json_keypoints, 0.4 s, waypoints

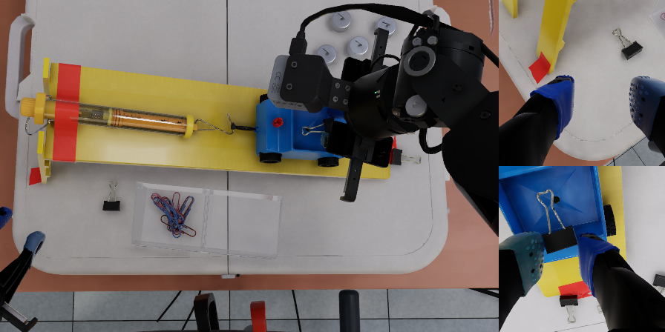R 335 -112 88, 5 26 -96, 98 -21 0, 20. L 222 217 94, 61 -41 -68, -56 -83 0, 37. Camera 204 -35 638, 16 3 -99, 1 -100 -2
{"right": {"points": [328.3, -142.7, 203.5, 315.2, -107.3, 87.8, 354.3, -115.9, 87.7]}, "left": {"points": [148.5, 266.6, 175.0, 205.8, 193.9, 93.4, 237.5, 240.9, 93.6]}}

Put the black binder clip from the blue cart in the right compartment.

{"right": {"points": [328.2, -144.2, 238.2, 326.4, -110.8, 122.5, 346.0, -115.2, 122.7]}, "left": {"points": [148.4, 266.5, 174.9, 205.7, 193.9, 93.4, 237.4, 240.8, 93.6]}}
